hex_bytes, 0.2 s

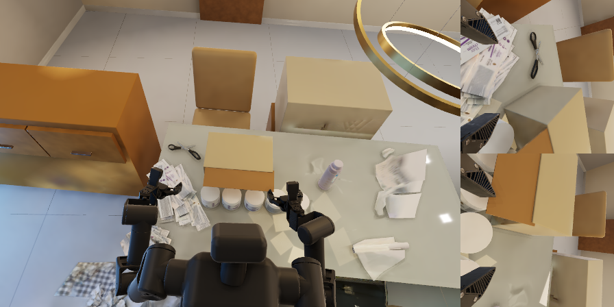R 279 1177 594, -9 57 81, 99 -1 11, 108. L -254 1190 645, 31 58 75, 93 0 -38, 108. Camera 1385, 2 83 56, 100 -3 0

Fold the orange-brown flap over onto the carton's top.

7CE7E17F67E6800810000800800800800800800000
